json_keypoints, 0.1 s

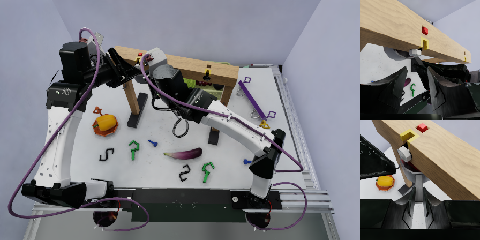R 331 113 358, 82 51 -27, 53 -84 4, 14. L 325 170 405, 77 -54 -35, -16 -69 71, 40. Camera -172 21 944, 51 -1 -86, 0 -100 1
{"right": {"points": [232.4, 52.2, 390.4, 321.6, 127.1, 357.0, 339.7, 98.6, 358.2]}, "left": {"points": [233.0, 234.4, 447.0, 320.1, 149.0, 426.5, 329.9, 190.5, 383.8]}}

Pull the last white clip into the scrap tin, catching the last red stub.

{"right": {"points": [232.2, 52.3, 390.4, 325.1, 121.5, 357.3, 335.8, 104.6, 358.1]}, "left": {"points": [246.2, 232.1, 446.8, 333.4, 146.8, 426.3, 343.3, 188.6, 383.7]}}
